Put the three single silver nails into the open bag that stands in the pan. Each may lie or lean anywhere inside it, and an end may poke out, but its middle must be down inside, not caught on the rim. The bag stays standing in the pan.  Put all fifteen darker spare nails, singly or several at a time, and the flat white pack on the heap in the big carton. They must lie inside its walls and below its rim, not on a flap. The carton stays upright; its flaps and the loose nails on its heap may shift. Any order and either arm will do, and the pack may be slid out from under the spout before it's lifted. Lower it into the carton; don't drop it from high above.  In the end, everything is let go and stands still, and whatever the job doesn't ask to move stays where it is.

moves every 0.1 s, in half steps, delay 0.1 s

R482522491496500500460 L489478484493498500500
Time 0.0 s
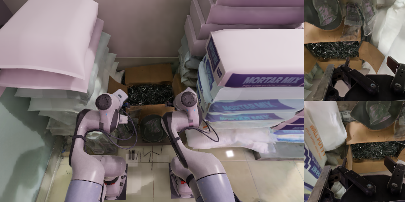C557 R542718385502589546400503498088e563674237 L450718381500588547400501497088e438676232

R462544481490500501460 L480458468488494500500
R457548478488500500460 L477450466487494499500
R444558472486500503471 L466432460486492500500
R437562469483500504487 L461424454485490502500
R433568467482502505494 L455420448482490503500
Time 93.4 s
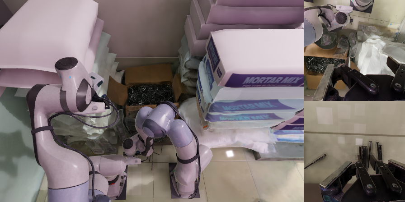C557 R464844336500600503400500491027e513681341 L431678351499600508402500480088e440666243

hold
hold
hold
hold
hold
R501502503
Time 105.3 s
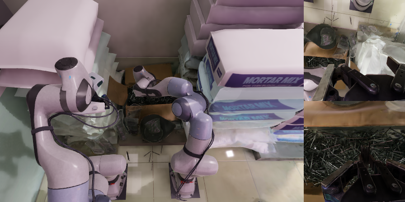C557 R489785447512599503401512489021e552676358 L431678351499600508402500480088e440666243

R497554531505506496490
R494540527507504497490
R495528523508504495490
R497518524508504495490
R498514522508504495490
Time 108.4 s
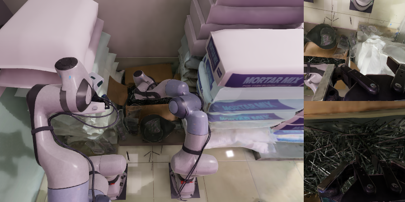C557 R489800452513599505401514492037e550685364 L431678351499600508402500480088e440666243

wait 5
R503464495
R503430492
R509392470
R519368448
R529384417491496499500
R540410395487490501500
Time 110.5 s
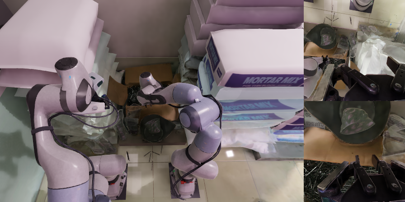C557 R497778416505600492403503477032e558658336 L431678351499600508402500480088e440666243

R502504392491486506500
R496506395492488505500
R491508399492488505500
R481510403492488505500
R475512408492488505500
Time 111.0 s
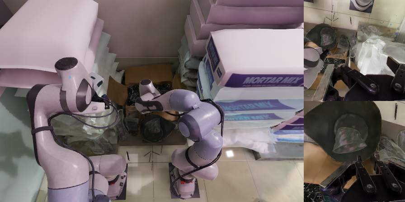C557 R494781396503599484405498469028e554654326 L431678351499600508402500480088e440666243

R470514412492488505500
R463516417492488505500
R456518420491488506500
R451520421491488506500
R448524422488488507500
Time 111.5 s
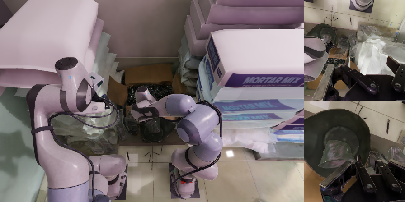C557 R487785381503598478407494463028e552653323 L431678351499600508402500480088e440666243

R444530420487488509500
R439536421485490509500
R435544420487494509500
R432550421492496509500e489518543
R435554423496496507500e485520542
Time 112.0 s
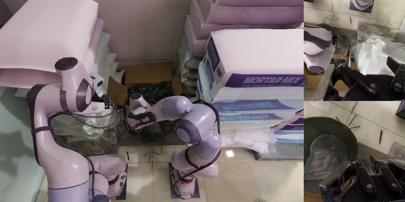C557 R479791367503596474411491456028e550654325 L431678351499600508402500480088e440666243

R442558427504496505500
R447560431510498504500
R450562433512500503500
R454566435515500502500
R455568436515500502500
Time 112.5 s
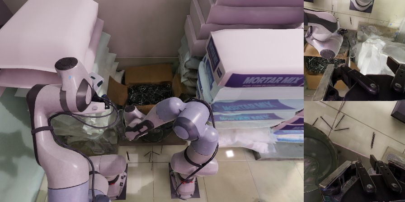C557 R468800354501598480412492454028e545656329 L431678351499600508402500480088e440666243

R456570439515500502500
R456572439515500502500
R457574442515502502500
R458576443513502501500
R462582448513502501500
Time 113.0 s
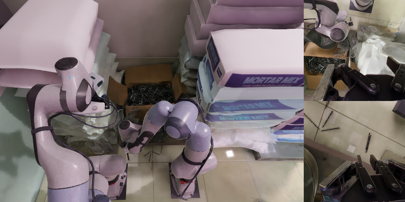C557 R461813343500600492412497453028e535661332 L431678351499600508402500480088e440666243

R466588457512500500500
R467580470510500499500
R473582483
R477578495
R483572501
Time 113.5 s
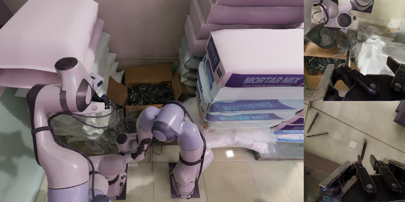C557 R457826334500600500412500453028e521668333 L431678351499600508402500480088e440666243

R486562503
R488552504
R488544504
R489538502
R491534504
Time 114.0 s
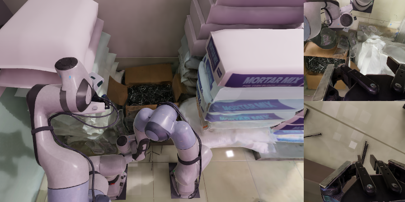C557 R456835334501600500412500453028e514675335 L431678351499600508402500480088e440666243

R492532502
R493528503
R493528503
R492528505
R492524505
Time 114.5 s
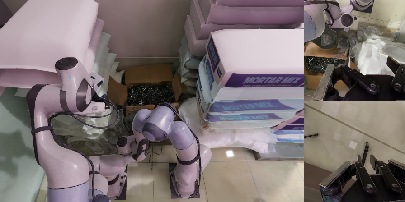C557 R456839334501600500412500453028e512677336 L431678351499600508402500480088e440666243

R493518503
R493514503
R493512503
R495510504
R495510504
R496510502
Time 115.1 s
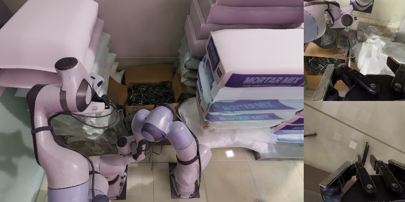C557 R455841334501600500412500453028e510679336 L431678351499600508402500480088e440666243

R497508501
R497504501
hold
hold
hold
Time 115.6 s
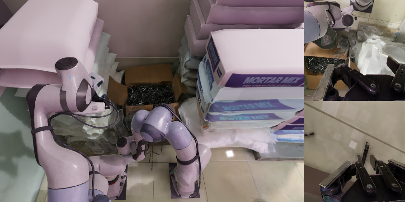C557 R455842335501600500412500453028e509680336 L431678351499600508402500480088e440666243

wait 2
R502502501
R502504501
R502508501
R502510501
R500512500
R498512499
R497512501
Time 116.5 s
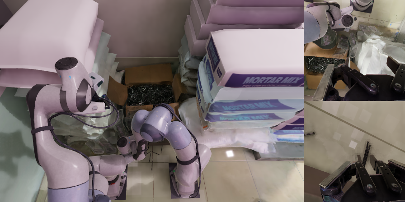C557 R455843335501600500412501453028e509680336 L431678351499600508402500480088e440666243

R497510501
R497508501
R497506498
R497504498
R497504498
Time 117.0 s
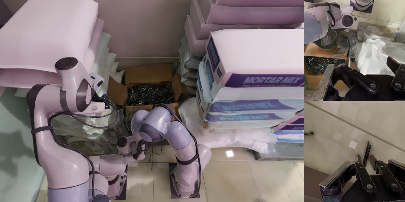C557 R455844335501600500412500453028e508681337 L431678351499600508402500480088e440666243

R498502499
hold
hold
hold
R502500501500500500487
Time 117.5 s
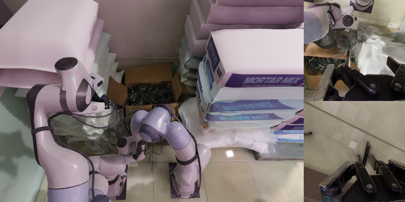C557 R455844335501600500412500453028e508682336 L431678351499600508402500480088e440666243

R500498500500500500487
R500498500500502500488
hold
hold
hold
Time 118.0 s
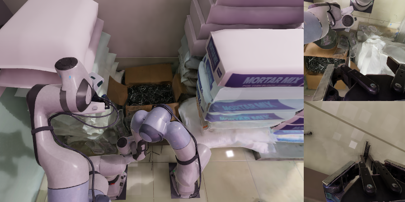C557 R455844335501600500411500453015e508682336 L431678351499600508402500480088e440666243

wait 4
R501502498
R501504498
R503506499
R503508499
R503508499
R503508499
R501506498
R501506498
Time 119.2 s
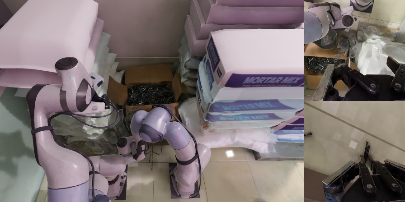C557 R455845335501600500411500454015e508682336 L431678351499600508402500480088e440666243

R500506500
R500504500
R500504500
R500504500
R500504500
R500504500
R500504500500498500485
R500504500500500500485
R500504500500500500486
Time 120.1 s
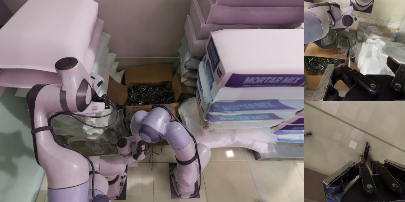C557 R455845335500600500411500453011e507682336 L431678351499600508402500480088e440666243

R503504499498500499492
R503504499498500499492
R503504499498500499492
R503504499
R503504499
R503504499
R503504499
R503504499
R503504499
R503488499
R503470499
R503428499
R503388502
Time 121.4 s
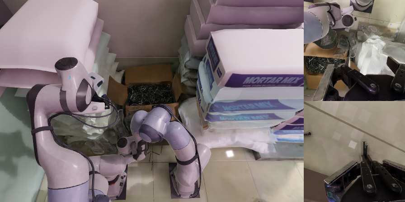C557 R454844335500600499411500454008e509681336 L431678351499600508402500480088e440666243

R508364505
R521352508
R535384505505498496491
R542420501506498494491
R542452498505498496491
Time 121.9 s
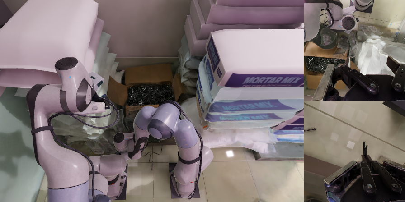C557 R450828336498600498411497454008e518672336 L431678351499600508402500480088e440666243

R535470494503498495491
R529476495
R524474499
R521474501
R514474504
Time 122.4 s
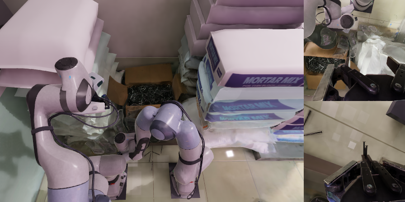C557 R453826334500600498411499454008e521669334 L431678351499600508402500480088e440666243

R507478507
R501486506
R498496503
R497504501
R497508498
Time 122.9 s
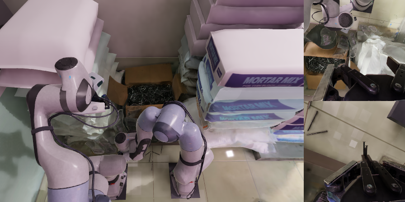C557 R455822335500600501411501454008e523666331 L431678351499600508402500480088e440666243

R497508498
R494508498
R494508498
R494508498
R494508498
R494508498
R494508498
R494506498
R493504500
R492502502
R493500503
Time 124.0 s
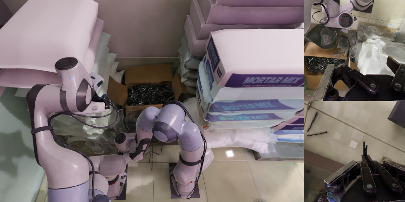C557 R455823335501600500411501454008e523666332 L431678351499600508402500480088e440666243

R496500502
hold
hold
hold
R514472516493498500491
R526444533484498499491
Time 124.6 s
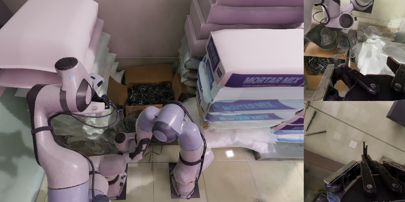C557 R455823335500600499411500454008e524666333 L431678351499600508402500480088e440666243

R544412554477498499491
R561388572475500498491
R576378582476500497491
R586380581477498495491
R589390580479498492491
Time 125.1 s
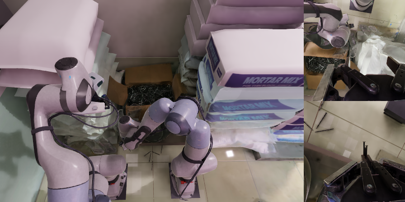C557 R459808346498598479412488455008e539662337 L431678351499600508402500480088e440666243

R586398581481498493491
R577414577492498490491
R569428570502498489491
R561438560509498489491
R562444556514498490491
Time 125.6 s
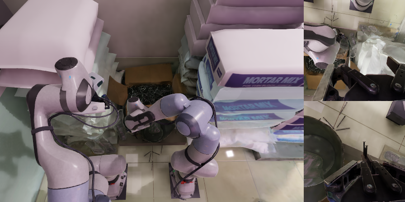C557 R472793363498595469412484456008e550656331 L431678351499600508402500480088e440666243

R566448561515498488491
R571450564516500486491
R572454569516500486491
R573456572515500488491
R573460575515500488491
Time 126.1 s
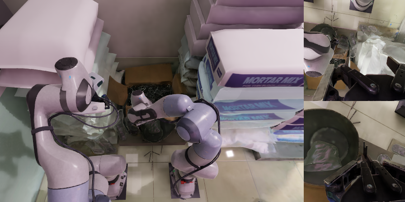C557 R480787376500597475412489455008e551654325 L431678351499600508402500480088e440666243

R573462579516498486491
R572464584517498485491
R568464583515498484491
R561466586514498485491
R555468589513498487491
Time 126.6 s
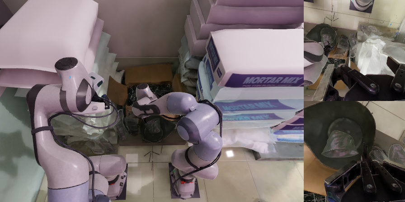C557 R490782391503599483411495454008e553653324 L431678351499600508402500480088e440666243

R547472589512498489491
R537478590509500489491
R526484593505500492491
R518488594504500493491
R507494597504502493491e508534574
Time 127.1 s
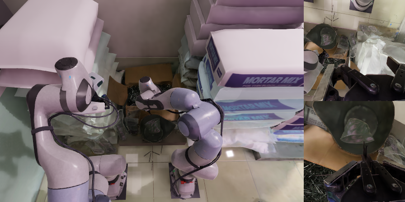C557 R498777408507599492412502452008e555655328 L431678351499600508402500480088e440666243

R497496598504502493491e501540577
R491498596505504492491
R484500596505504492491
R478502598505504492491
R477504599505504492491
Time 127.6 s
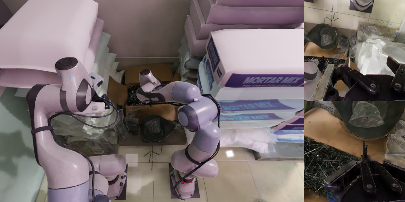C557 R497776425508600496412505452008e556661340 L431678351499600508402500480088e440666243

R475518598505504492491
R475530598505504492491
R476536594505504492491
R478552583504504493491
R482564574503504492491
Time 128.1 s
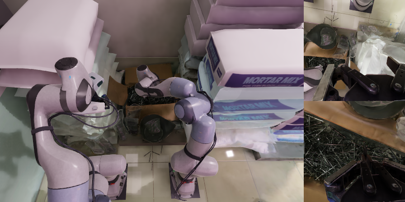C557 R493780442509600499413507452008e554671353 L431678351499600508402500480088e440666243

R490558557503504492491
R494556543503504492491
R496548533503504492491
R497540527504504493491
R498532525504504493491
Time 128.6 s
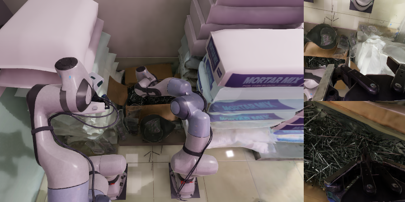C557 R491793449510600498413507452008e552681362 L431678351499600508402500480088e440666243

R498526522506504494491
R499518521506504494491
R497514519506504494491
R498512518506504494491
R498512518508504495491e482508503
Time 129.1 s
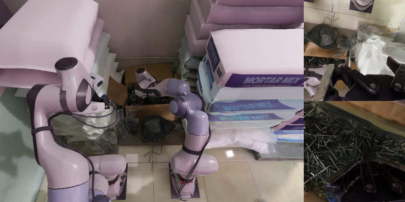C557 R491798450510599497413507452008e551685364 L431678351499600508402500480088e440666243

R499514516508504495491e482508503
R499516516506502494491
R498510511506502494491
R496504510505504496491
R497500512505504496491
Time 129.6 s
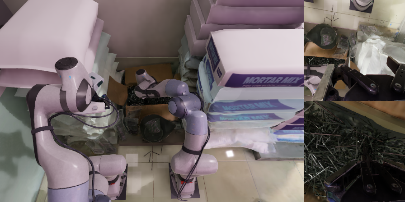C557 R491801451511599498413508452008e549686365 L431678351499600508402500480088e440666243

R500498512505504496491
R500498512505504496491
R500496512505504496491
R498496511505502496491
R499498509
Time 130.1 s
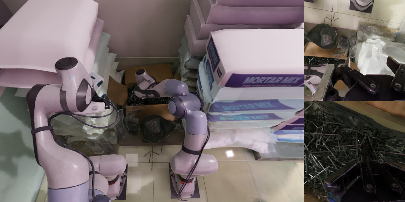C557 R491801451511599498412509453008e549687365 L431678351499600508402500480088e440666243

R500500504
hold
R503500502
R504500500
R504498500
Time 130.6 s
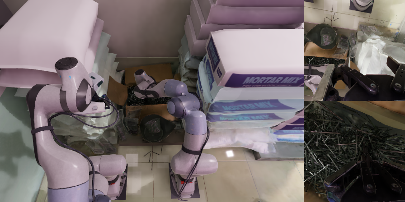C557 R490801452512599500412511453008e548687365 L431678351499600508402500480088e440666243

R504498500
R504498500
R504498500
R504498500
R503498502
R504498500
R504498500
R504498500
R504498500
R504498500
R504498500
R504498500
hold
R503498502500500500516
R503498502500500500516
R502498501500500500516
R498500496499500502505
R489472488
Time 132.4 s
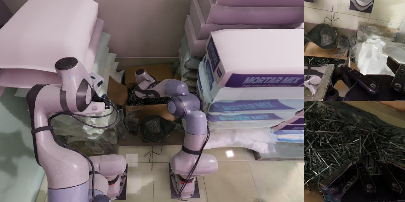C557 R492801454513599500412511454024e549687365 L431678351499600508402500480088e440666243

R486442484
R487434483
R496414476
R502406468
R506402461
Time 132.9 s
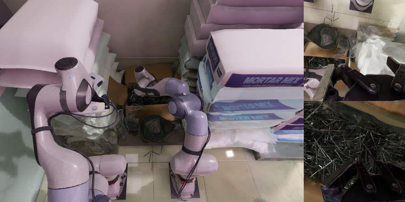C557 R491793454513599502412513454024e549684363 L431678351499600508402500480088e440666243

R513402446496502502500
R519408434495504504500
R525414423495504504500
R533422414496506502500
R540426407498506503500
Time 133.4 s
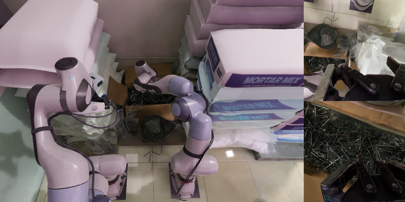C557 R493775450512599501411512456024e552674355 L431678351499600508402500480088e440666243

R542432404498508503500
R544438400500508504500 L513518509
R547442400500510504500 L527536517496504500500
R546446401502510504500 L537552524496506500500
R548448402502510504500 L551566532495508497500
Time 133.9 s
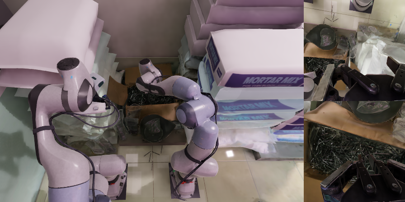C557 R500763438511599499408510462024e555662341 L432680352498600507402499481088e441665243

R550446404504510505500 L559574538493508496500
R548448405505510503500 L562576540494508494500
R551446409507510504500 L562578540493506493500
R551444409507512504500 L562578540493506493500
R549446412508512503500 L562576537493506493500
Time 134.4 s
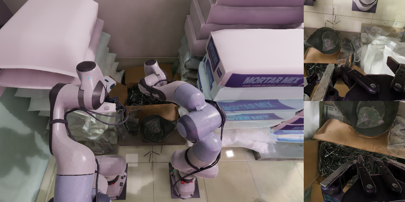C557 R508752424509600498406508467024e554653322 L441693358499600502401499487088e440664245

R552444415508512503500 L564576538493508496500
R553442413508512503500 L564576538493508496500
R555440414505512503500 L565574536493508496500
R553438413505512503500e478500360 L563574535493506493500
R550436413507512504500 L563576535493506493500
